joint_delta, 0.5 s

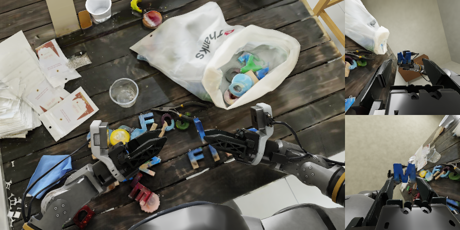R joints 20 -67 23 -22 105 2 52, 193 -110 142, 54 83 13, 43 -14 -89, 47. L joints -23 56 -39 -20 -108 23 -25, 220 -18 159, 22 -97 11, -48 -2 88, 64. Camera 84 4 701, 30 -11 -95, -34 -94 0

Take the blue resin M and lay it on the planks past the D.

R766368230502505512457455 L665598665490493517405502
